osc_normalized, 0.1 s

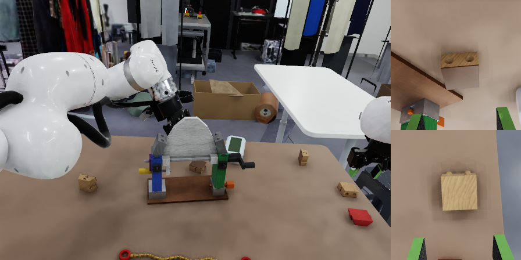R 532 -518 109, 26 -2 -97, -7 -100 0, 60. L 676 7 100, -20 -46 -86, 92 -40 0, 64. Camera -115 16 593, 87 -3 -49, -1 -100 6

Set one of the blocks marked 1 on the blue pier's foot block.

[0.004, -0.004, -0.018, 0.000, 0.003, 0.010, -0.38, 0.000, -0.006, -0.006, 0.000, 0.000, 0.000, -0.45]
